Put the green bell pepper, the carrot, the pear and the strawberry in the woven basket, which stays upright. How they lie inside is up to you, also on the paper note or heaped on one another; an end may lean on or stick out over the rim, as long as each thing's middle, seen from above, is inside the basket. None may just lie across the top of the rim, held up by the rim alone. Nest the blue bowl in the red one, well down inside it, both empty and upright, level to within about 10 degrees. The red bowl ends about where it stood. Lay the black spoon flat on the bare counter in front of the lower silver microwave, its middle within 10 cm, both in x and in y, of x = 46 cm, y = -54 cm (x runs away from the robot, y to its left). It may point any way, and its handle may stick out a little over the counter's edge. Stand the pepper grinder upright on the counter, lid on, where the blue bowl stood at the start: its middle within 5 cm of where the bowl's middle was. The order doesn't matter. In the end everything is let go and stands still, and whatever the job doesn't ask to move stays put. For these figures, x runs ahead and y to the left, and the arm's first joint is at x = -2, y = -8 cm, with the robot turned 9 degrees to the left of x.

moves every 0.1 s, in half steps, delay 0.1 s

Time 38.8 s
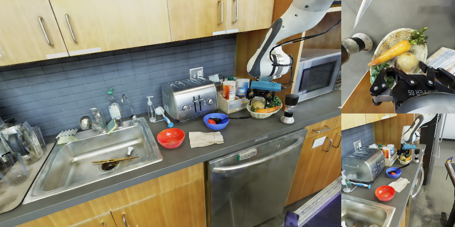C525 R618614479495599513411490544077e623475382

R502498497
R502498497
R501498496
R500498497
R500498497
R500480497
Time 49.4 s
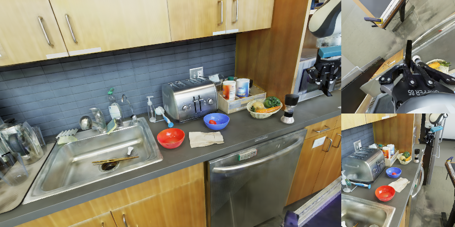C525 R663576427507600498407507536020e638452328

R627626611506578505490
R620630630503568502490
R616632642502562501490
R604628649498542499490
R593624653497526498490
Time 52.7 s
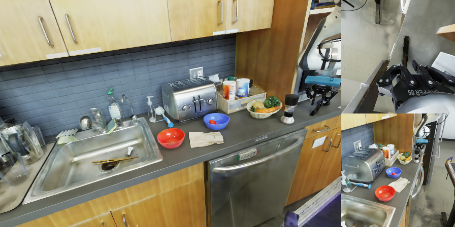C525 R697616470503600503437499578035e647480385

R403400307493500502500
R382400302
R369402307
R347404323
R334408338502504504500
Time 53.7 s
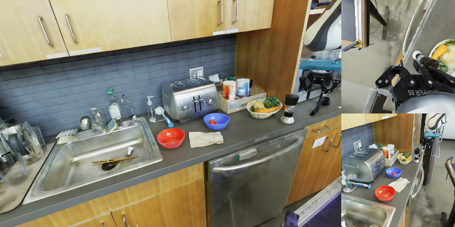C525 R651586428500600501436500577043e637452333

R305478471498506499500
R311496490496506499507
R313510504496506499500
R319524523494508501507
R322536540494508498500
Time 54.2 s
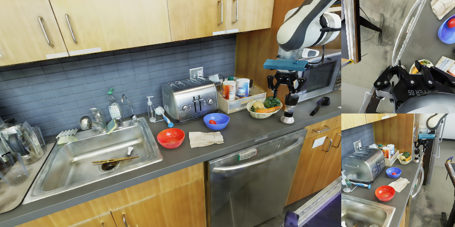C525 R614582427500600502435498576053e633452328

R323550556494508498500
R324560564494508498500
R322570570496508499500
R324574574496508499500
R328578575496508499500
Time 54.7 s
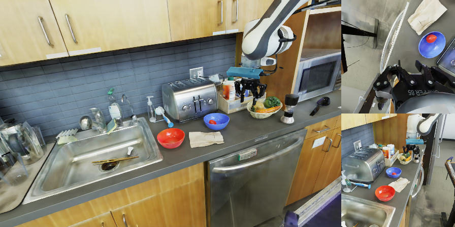C525 R581588436500600502435498576056e622455346

R334578574497508498500
R356570568497508498500
R377562559498506496500
R411548546498506493500
R438536537499506492500
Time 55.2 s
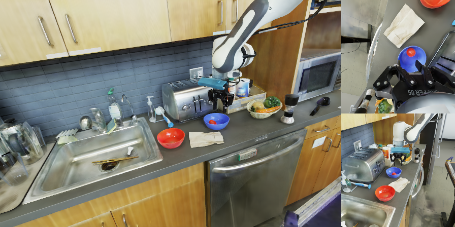C525 R551599447497600501436498577056e609466365

R469522522499506492500
R490510510499504492500
R504504501499504492500
R511500495497504490500
R512498491497504490500
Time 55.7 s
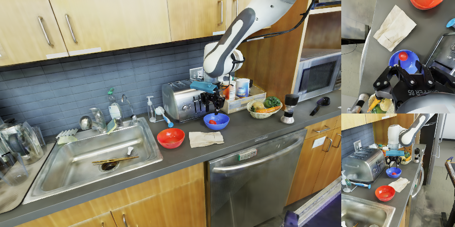C525 R544603451497600501436497577056e604472371

R512500491497504490500
R509500494499504494500
R505500496
R504500498
R504500498
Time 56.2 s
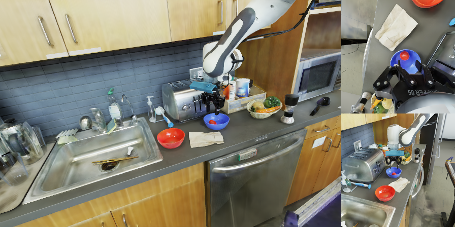C525 R545603451500600500437500578056e604472371

hold
hold
hold
R501514498
R502528497
R502556497
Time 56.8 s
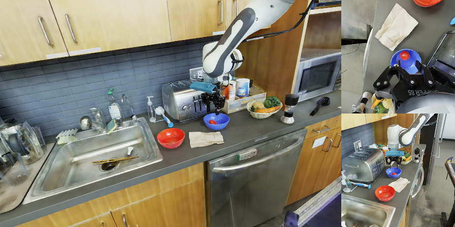C525 R546603451501600500438500578056e604472371

R501582498
R497592500
R495594504
R494578505
R494560508
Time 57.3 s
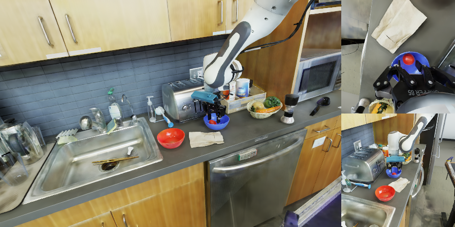C525 R547616449502600498438502578056e601477375

R492534511
R491514513
R491502513
R489500512
R492500511503500502460
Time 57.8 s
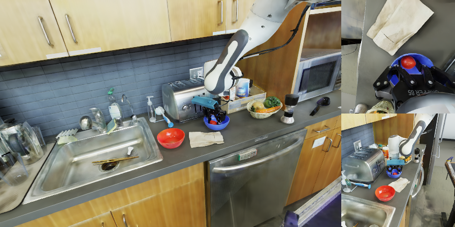C525 R547622449501600498437502578056e599480378

R493500510503500502460
R494502508503500502460
R495504506503500502460
R496488505502500501460
R498472503502500501460
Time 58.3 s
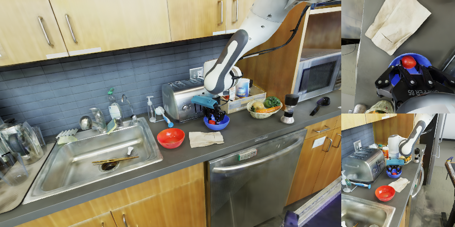C525 R546621450501600499437501578044e599480377

R499440502
R500410497
R503406492
R508414486
R509440482
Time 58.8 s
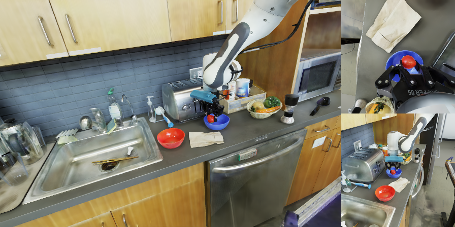C525 R545612453500600502437498578044e601477375

R511466478
R511484475494500498490
R511492475494500498490
R511494475494500498490
R507492480
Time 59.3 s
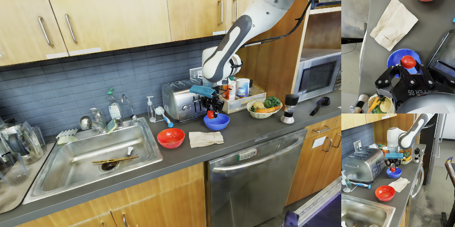C525 R545608452501600502437499578044e602474373

R503490485
R502490491
R499494494
R498498496
hold
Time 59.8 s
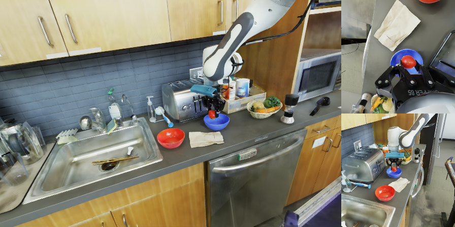C525 R546606450501600500438501578044e603473372

R497504500
R496502502
R498502503
R498502503
R498502503
R498502503
R498502503
R499502504
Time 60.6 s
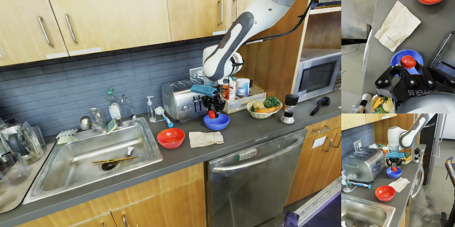C525 R546606450501600500438501578044e603473371

R513500509
R527498515
R567490527
R604482537500504500490
R640464546
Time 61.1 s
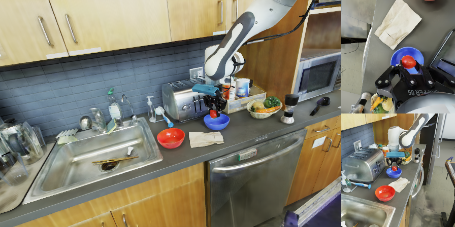C525 R550606452501600499437501578044e604472372

R662448547500508500490
R671434544500508500490
R669428540500508500490
R669438537500508500490
R667450536500508500490
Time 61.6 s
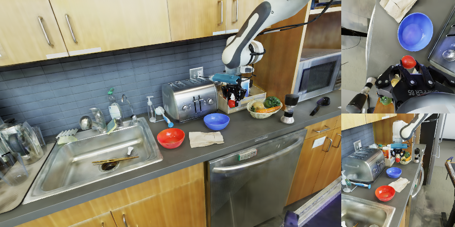C525 R579598464500600500441500581044e614468371

R656484530500506500490
R646514528498506499490
R604546517
R568568513
R530582510
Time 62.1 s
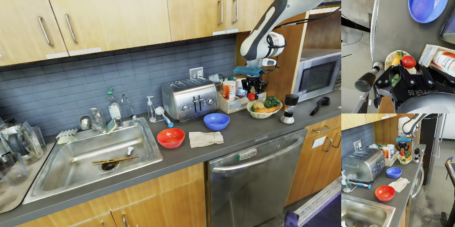C525 R606596470500600499444501583044e622467371

R508588509
R503576510
R502560511
R502538511506500499514
R501520513506500499514
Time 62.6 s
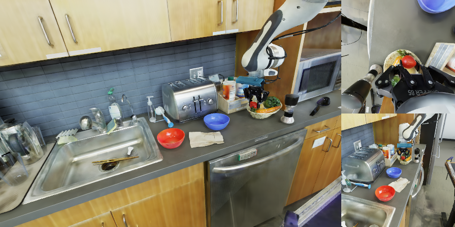C525 R609609469500600498444502583044e622471377

R499510512504500501514
R500506510503500500507
R500504510
R500504510
R501504508
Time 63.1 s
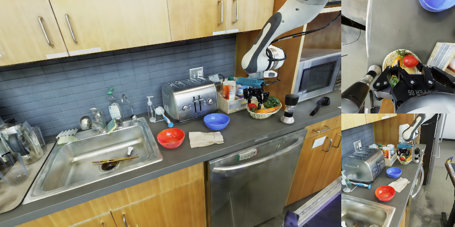C525 R609610470500600499444501583058e621472378

R501504506
R501504506
R502504504
R502502504
R503500502
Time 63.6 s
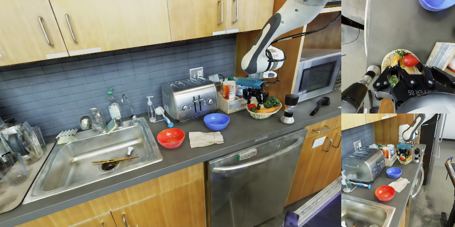C525 R608611470500600499444500583058e621473379

hold
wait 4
R501482498
R501462498
R496434495
R491408486500500500500
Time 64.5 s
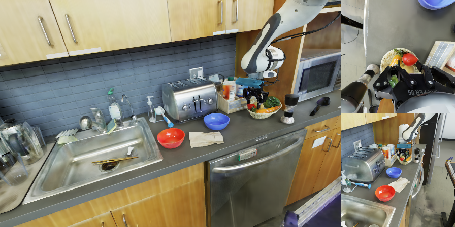C525 R609610472500600500444500583058e621472378

R453398456503498502500
R419400428505496506500
R382434391508494509487
R356468365510492510487
R346506355513492512480
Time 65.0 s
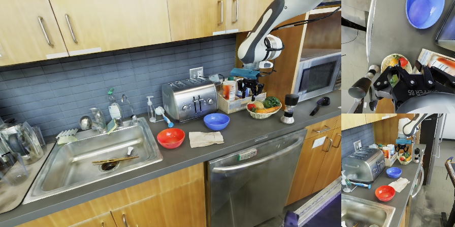C525 R596596467497600505441495580050e620466369

R348530356513494512489
R368532373510498510490
R388524393507500508500
R422510423505504504500
R449498445503504502500
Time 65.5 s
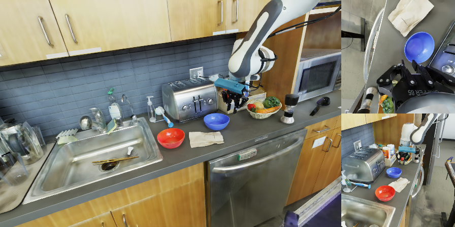C525 R567602446491599510437486576034e614462361

R479492467
R497490480
R507490488
R509490487
R509490487
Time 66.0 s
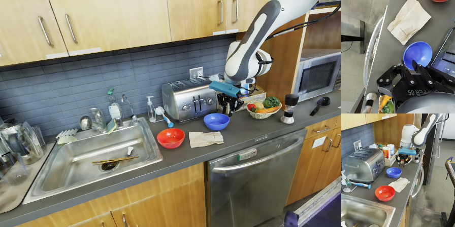C525 R562602442490599511437485576034e612462360

R509490487
R505492489
R502494494
hold
hold
